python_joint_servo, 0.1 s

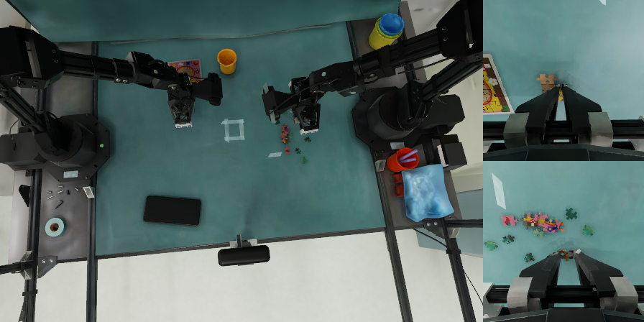R joints -6 -2 47 0 42 -13, 29 -197 39, 1 5 -100, 99 10 2, 17. L joints 14 14 31 0 45 15, 90 135 16, 0 0 -100, -100 1 0, 3. Camera -271 -8 861, 21 -1 -98, -10 -100 -1
right.servo_j([-0.112, -0.037, 0.817, -0.002, 0.739, -0.220])
right.gripper.move(0.017)
left.servo_j([0.252, 0.241, 0.535, -0.001, 0.778, 0.261])
left.gripper.move(0.003)

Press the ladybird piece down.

right.gripper.move(0.013)
left.servo_j([0.255, 0.258, 0.535, -0.004, 0.781, 0.266])
